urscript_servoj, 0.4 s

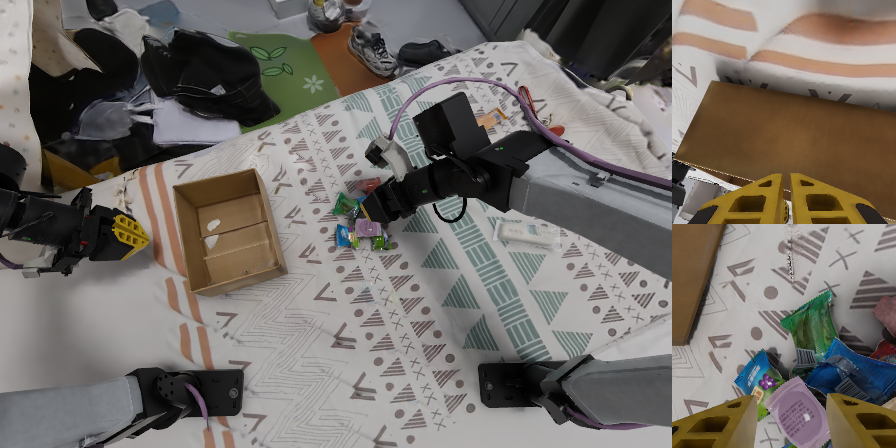R joints 29 106 72 -31 -33 -2, 320 -26 78, 4 64 -77, 64 -60 -48, 35. L joints 29 100 74 -84 27 -77, 245 359 120, -4 -54 -84, 93 29 -23, 4. Camera 138 48 551, 29 -1 -96, -2 -100 1
servoj([0.5135, 1.8582, 1.2518, -0.5374, -0.5709, -0.0381]) # right
rq_move(161) # right
servoj([0.5044, 1.7466, 1.2998, -1.4706, 0.4720, -1.3437]) # left
rq_move(245) # left

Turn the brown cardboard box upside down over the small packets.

servoj([0.5835, 2.0739, 1.2540, 0.1302, -1.0704, -0.5005]) # right
rq_move(185) # right
